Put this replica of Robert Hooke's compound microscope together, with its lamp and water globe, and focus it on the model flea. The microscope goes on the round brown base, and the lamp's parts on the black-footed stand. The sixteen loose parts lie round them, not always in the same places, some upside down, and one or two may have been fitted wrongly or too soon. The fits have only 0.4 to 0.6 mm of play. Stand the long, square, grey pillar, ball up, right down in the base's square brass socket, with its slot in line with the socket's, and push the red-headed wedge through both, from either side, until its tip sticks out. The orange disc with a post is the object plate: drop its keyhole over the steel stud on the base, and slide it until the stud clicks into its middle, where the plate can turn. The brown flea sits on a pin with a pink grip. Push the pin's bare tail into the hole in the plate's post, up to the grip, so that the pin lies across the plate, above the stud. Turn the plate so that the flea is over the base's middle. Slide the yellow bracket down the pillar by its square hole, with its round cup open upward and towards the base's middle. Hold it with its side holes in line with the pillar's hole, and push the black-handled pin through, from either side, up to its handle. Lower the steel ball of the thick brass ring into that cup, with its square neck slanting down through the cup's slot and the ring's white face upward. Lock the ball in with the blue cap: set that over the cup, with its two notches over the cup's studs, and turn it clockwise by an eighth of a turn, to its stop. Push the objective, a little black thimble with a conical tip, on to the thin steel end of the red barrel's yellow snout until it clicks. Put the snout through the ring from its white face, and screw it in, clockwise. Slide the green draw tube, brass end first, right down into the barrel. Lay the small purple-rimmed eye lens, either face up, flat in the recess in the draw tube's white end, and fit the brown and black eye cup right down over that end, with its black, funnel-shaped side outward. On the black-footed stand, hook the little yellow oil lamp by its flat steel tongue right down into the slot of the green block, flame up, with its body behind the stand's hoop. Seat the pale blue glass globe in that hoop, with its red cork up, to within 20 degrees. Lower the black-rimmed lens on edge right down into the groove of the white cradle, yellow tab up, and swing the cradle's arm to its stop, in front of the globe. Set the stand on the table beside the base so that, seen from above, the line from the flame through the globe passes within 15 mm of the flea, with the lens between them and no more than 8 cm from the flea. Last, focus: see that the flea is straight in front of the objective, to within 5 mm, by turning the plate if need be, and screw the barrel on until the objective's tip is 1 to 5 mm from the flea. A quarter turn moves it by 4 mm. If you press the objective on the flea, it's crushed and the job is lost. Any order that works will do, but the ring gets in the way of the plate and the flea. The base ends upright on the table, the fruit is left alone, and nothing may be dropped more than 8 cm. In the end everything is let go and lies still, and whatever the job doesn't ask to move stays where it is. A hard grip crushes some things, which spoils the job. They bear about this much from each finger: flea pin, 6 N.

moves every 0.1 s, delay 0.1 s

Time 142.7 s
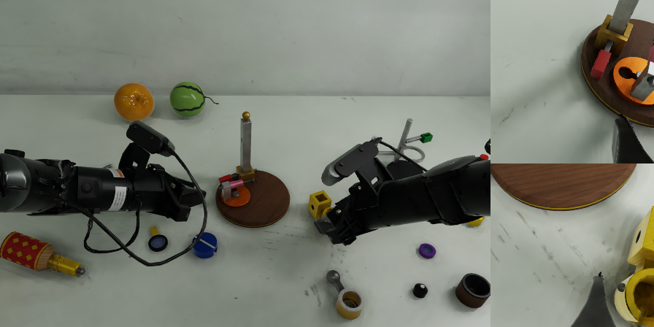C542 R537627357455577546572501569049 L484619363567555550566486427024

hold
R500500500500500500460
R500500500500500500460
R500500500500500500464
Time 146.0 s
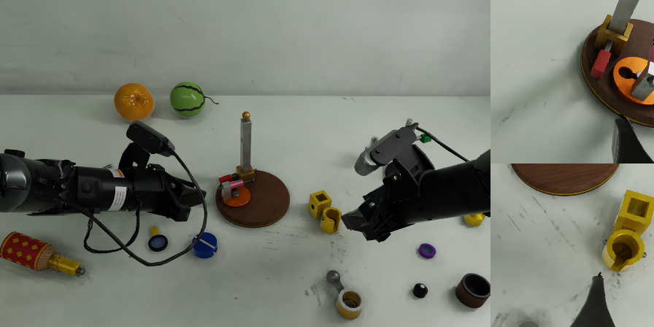C542 R545615350455576546572500569050 L484619363567555550566486427024

R495507505500501500500
R489514509
R486520514
R485520516
R489514515
R491511513
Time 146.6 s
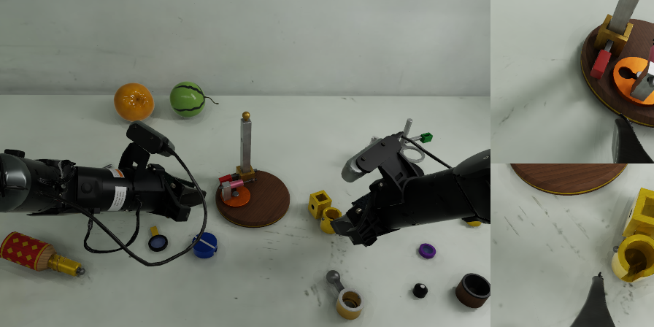C542 R541621352455577545572502569050 L484619363567555550566486427024

R492510512
R492509511
R492509511
R493507509
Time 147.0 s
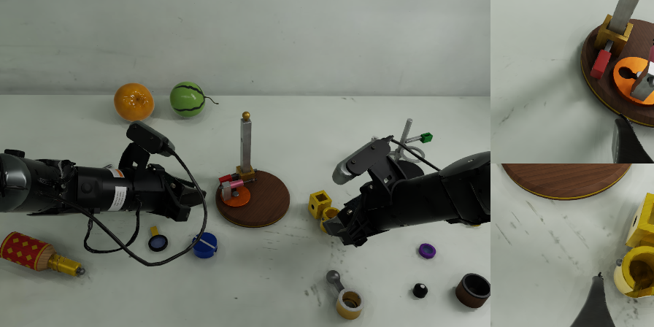C542 R540624354455577545572502569050 L484619363567555550566486427024

R494506509
R494506508
R494507509
R495506507
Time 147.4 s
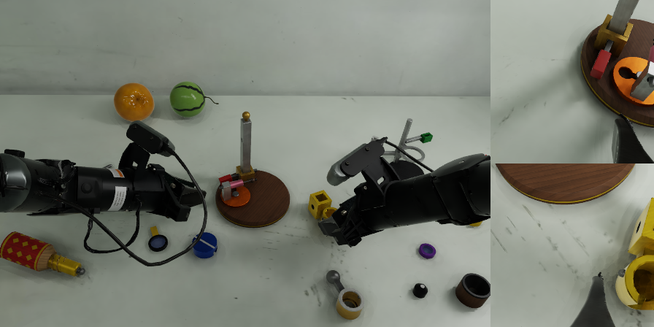C542 R538626356455577545572502569050 L484619363567555550566486427024

R496503506
R497501505
R497501505
R497501504
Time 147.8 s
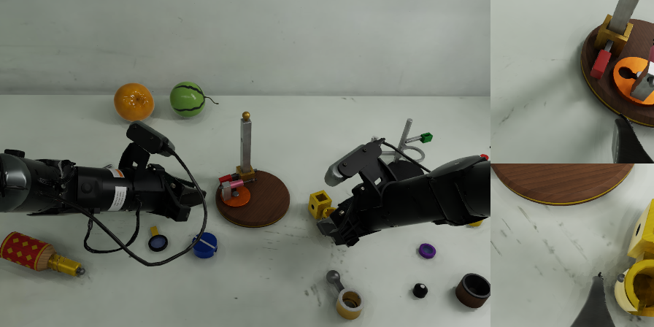C542 R538626356455577546573501569050 L484619363567555550566486427024

R497502504
R497501503
R499501502
hold
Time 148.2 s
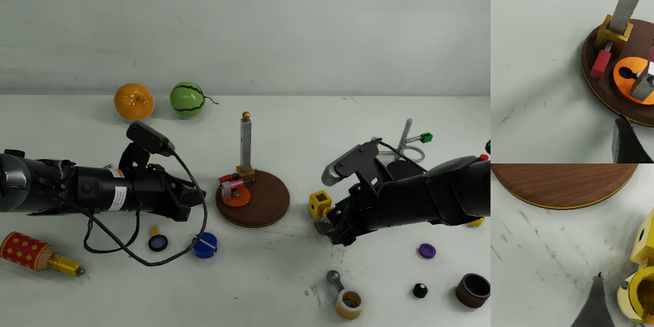C542 R537627357455577546573501569050 L484619363567555550566486427024

hold
hold
hold
R500500500499500501460
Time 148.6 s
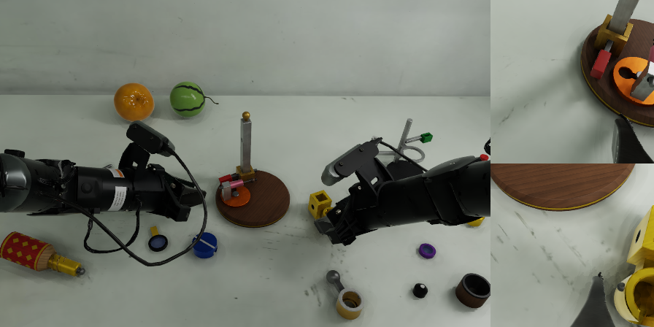C542 R537627357456577547573500568050 L484619363567555550566486427024

R500500500499500501460
R500500500499500501464
R499500499500500501467
R499500499500500500467
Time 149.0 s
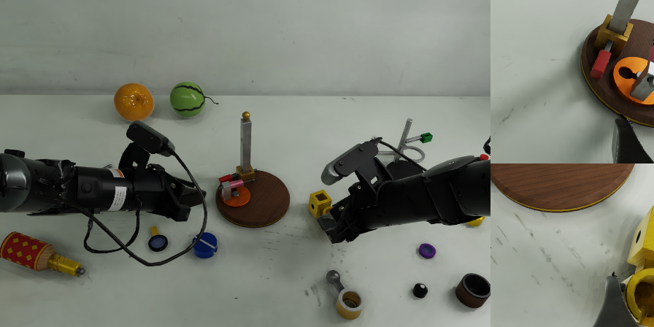C542 R537627358456576547573501568034 L484619363567555550566486427024

R499500499500500500467
hold
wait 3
R500500499500500500515
R500500499499500500515
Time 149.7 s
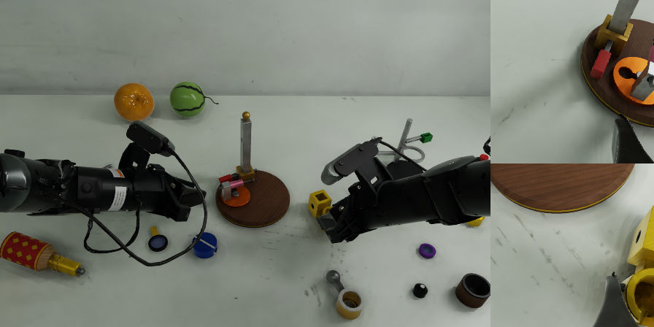C542 R537627358456576547573501568035 L484619363567555550566486427024

R501500499499500500515
R502499500
R505494497
R507488494
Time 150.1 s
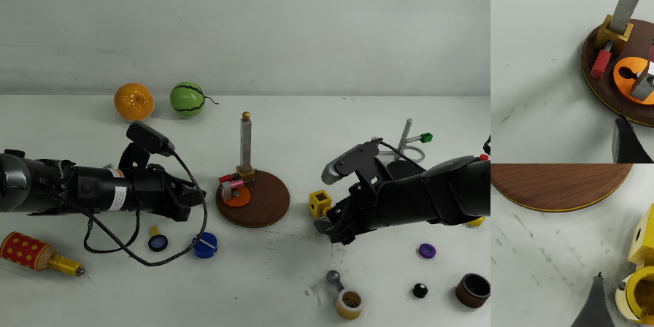C542 R537627357456577546574502567050 L484619363567555550566486427024

R512479487
R518472483
R520471481
R519473482
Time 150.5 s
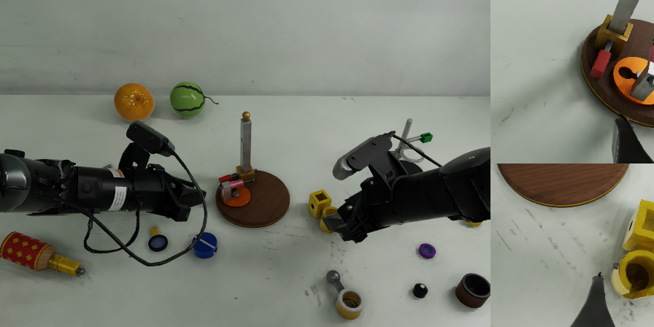C542 R541620354455576547573501568050 L484619363567555550566486427024

R513483488
R508493493
R504499497
R503500499
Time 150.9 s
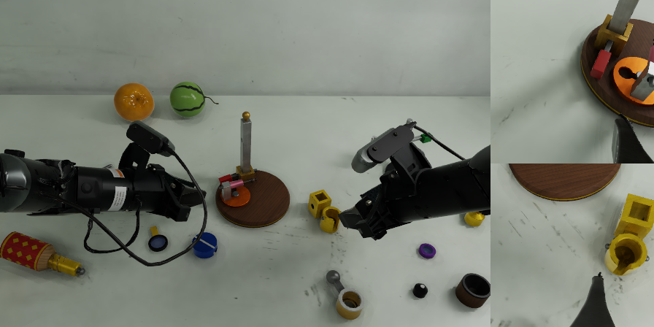C542 R544615350455576546573502568050 L484619363567555550566486427024

R503499499
R503499499
R503499500
R502500500
hold
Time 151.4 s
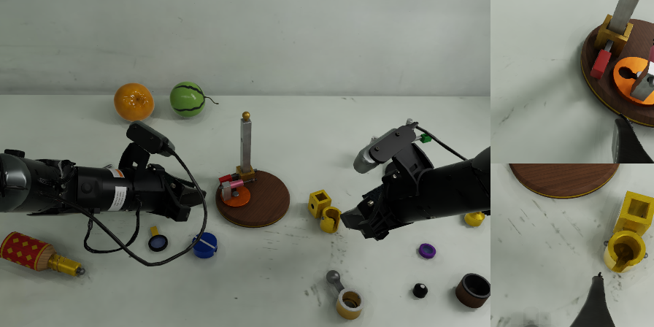C542 R544614350455576546573502568050 L484619363567555550566486427024

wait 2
R494509506
R489516511
R489517512
R488516514
R489513515
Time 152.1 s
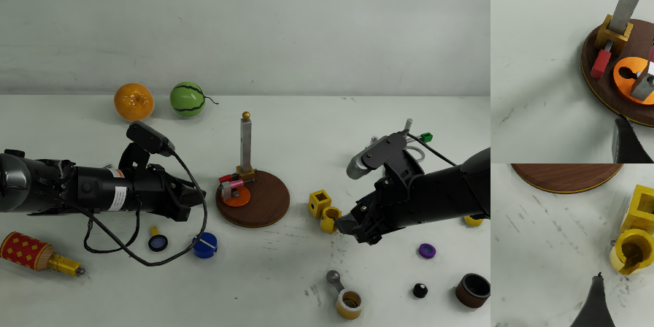C542 R543619351455577544572503569050 L484619363567555550567486427024

R489512515
R490511513
R492508510
R494507509502500500500
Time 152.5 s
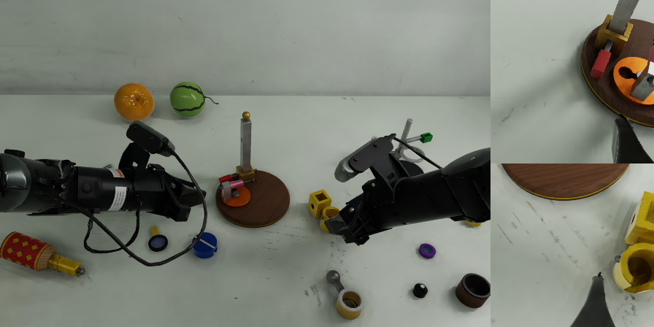C542 R540623354455577545573503569050 L484619363567555550567486427024

R494507509
R493507510
R493507510
R494506508
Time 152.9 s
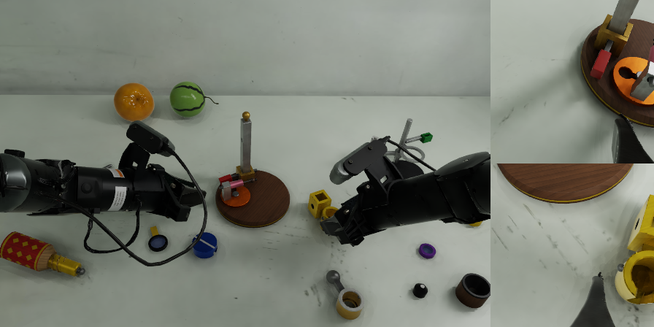C542 R539625355454577545572503569050 L484619363567555550567486427024

R495504507
R496503506
R497502505
R497501505
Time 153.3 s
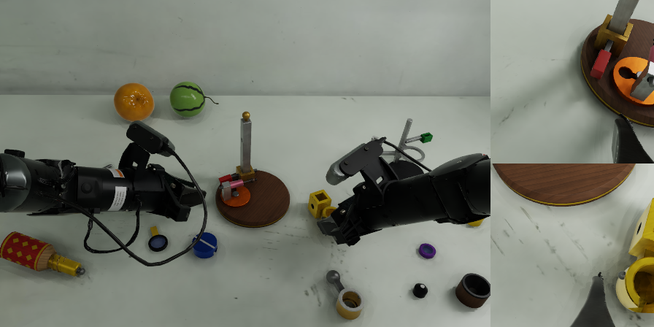C542 R538626356454577545572502569050 L484619363567555550567486427024

R498501504
R497501504
R498501503
R499501502
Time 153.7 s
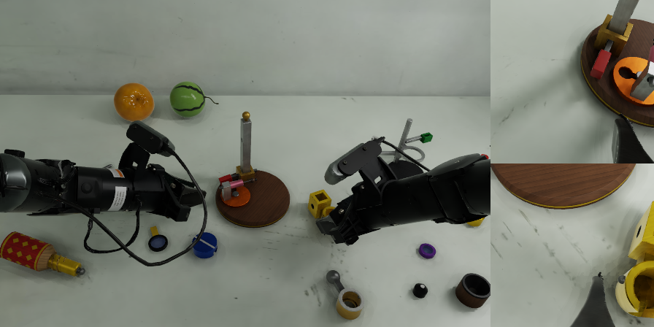C542 R538626357454576546572502569050 L484619363567555550567486427024

hold
hold
hold
hold
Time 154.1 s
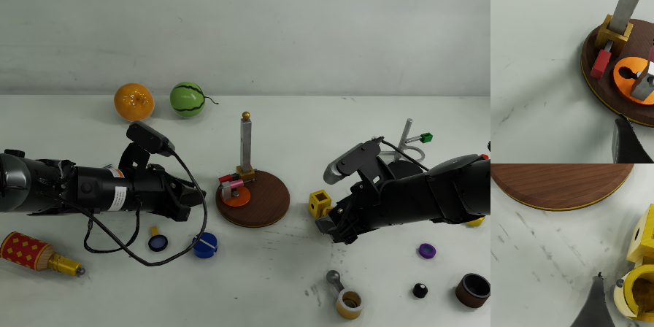C542 R538626357455576546573501568050 L484619363567555550567486427024

R499500500500500500460
R500500500500500500460
R500500500500500500464
R500500500500500500466
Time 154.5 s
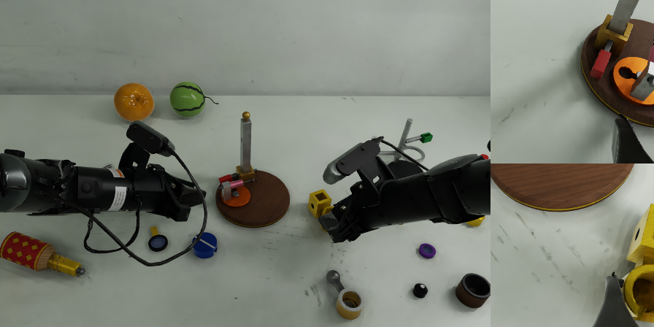C542 R538626357455576546573501569034 L484619363567555550567486427024

R500500500500500500466
R500500500500500500467
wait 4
R500500500500500500515
R500500500500500500515
R501499500500501500514
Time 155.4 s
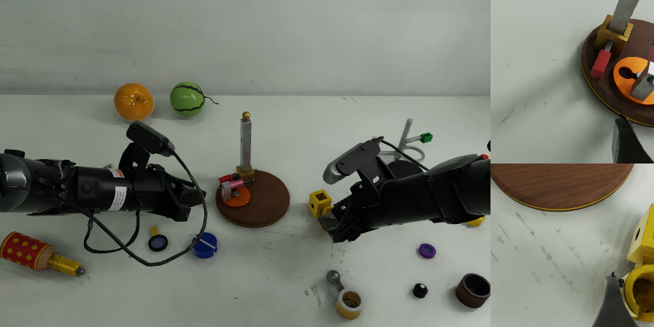C542 R538626357455576546573501569047 L484619363567555550567486427024

R502499500
R505494497
R507489494
R513479487
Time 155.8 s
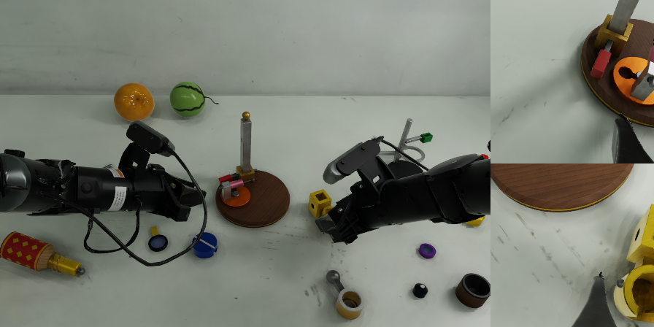C542 R538626357455576547573501568049 L484619363567555550567486427024

R518473481
R521472478
R519474478
R513484483
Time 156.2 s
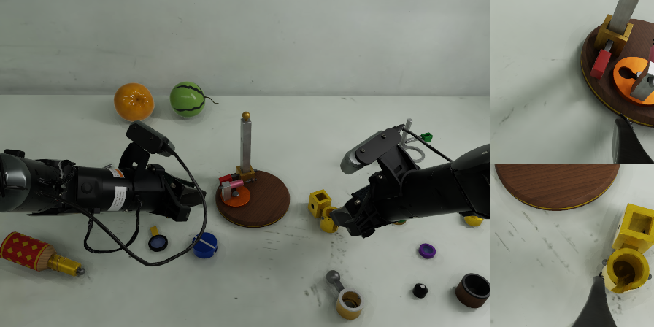C542 R542617354456575548574500567049 L484619363567555550567486427024

R507493489
R504500492
R503501494
R503501494
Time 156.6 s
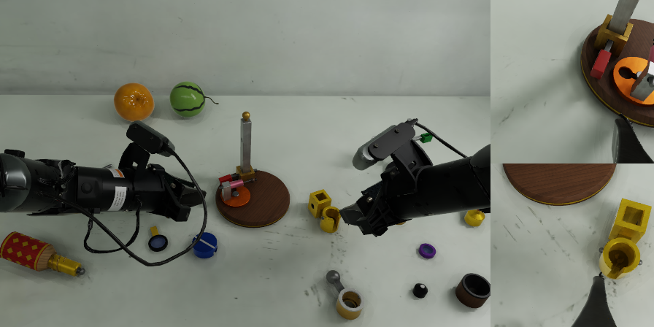C542 R544614351455576548574500568049 L484619363567555550567486427024

R503501495
R502500496
R501500497
hold
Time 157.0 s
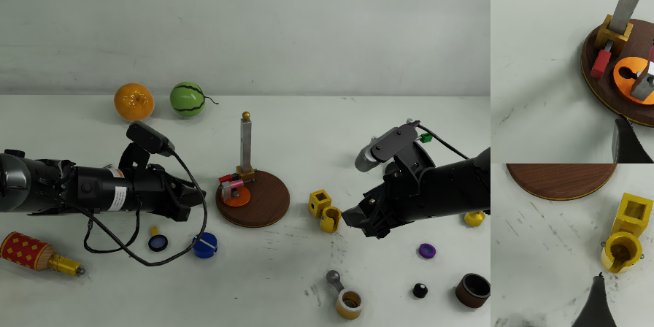C542 R545614350455576547573501568049 L484619363567555550567486427024

hold
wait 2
R495507505
R490515509
R487520514
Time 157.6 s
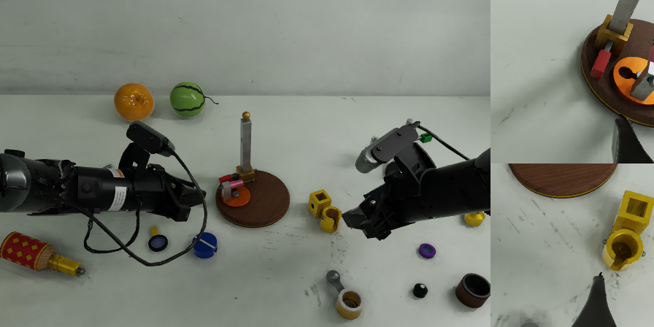C542 R545615350455576546573502568049 L484619363567555550567486427024

R486520516
R489514515
R490512514
R491510512
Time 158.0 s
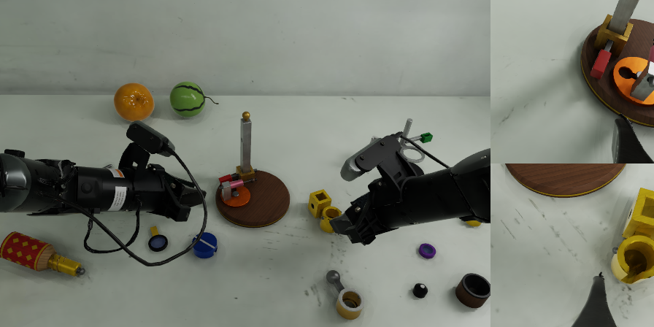C542 R541621353454577545573503569049 L484619363567555550567486427024

R491509511
R492508510
R494506509
R494506509
